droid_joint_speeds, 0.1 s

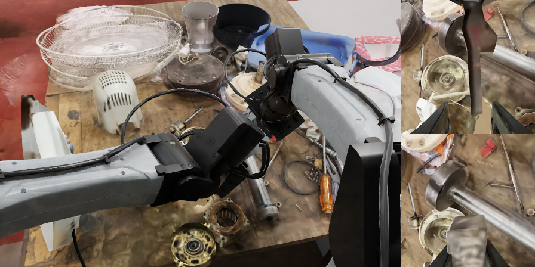R joints 3 90 74 -46 -2 57, 386 -204 171, 47 6 -88, -71 -58 -41, 22. L joints -60 97 72 -23 -28 6, 295 -114 180, 71 -27 -65, -63 -65 -43, 35. Camera -99 -53 681, 67 -3 -74, -4 -100 0

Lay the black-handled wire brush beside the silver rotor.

[0.00, 0.00, 0.00, 0.00, 0.00, 0.00, 1.00, 0.02, 0.07, 0.03, 0.04, 0.01, 0.02, 0.64]
